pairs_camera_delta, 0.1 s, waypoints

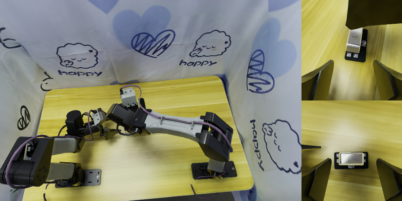R -91 61 826, -17 -34 93, 97 -22 9, 82. L -170 115 863, 90 -24 36, 39 80 -46, 72. Camera 870, -1 -47 -88

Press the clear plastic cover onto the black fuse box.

R: position x=-2 y=-1 z=+2 rotation rx=+0.7 ry=-0.4 rz=+0.5 grip=+1 | L: position x=+1 y=-5 z=-15 rotation rx=+2.9 ry=+2.4 rz=+0.5 grip=+1
